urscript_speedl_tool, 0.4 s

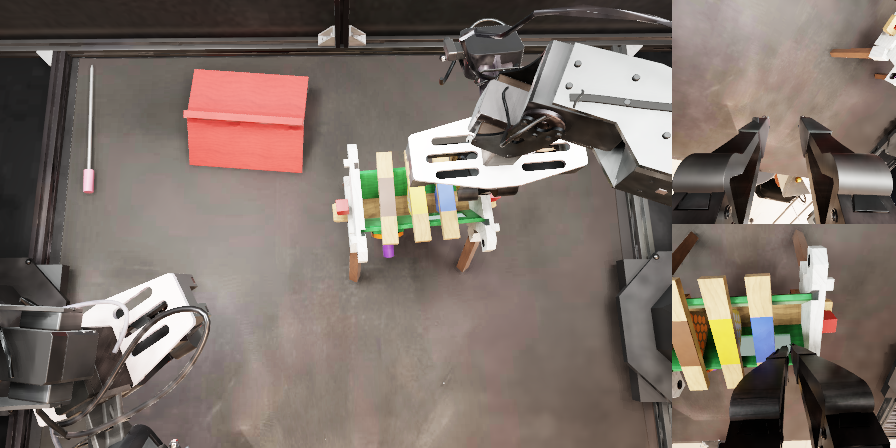R 134 508 145, 1 100 0, 100 -1 9, 0. L -140 463 -8, 31 95 0, 82 -27 50, 22. Camera 705, -1 98 20, 100 1 0

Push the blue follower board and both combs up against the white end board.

speedl(in_tool([-0.001, -0.001, 0.001, 0.00, 0.00, 0.00]), a=5) # right
rq_move(255) # right
speedl(in_tool([0.000, 0.000, 0.000, 0.00, 0.00, 0.00]), a=5) # left
rq_move(152) # left
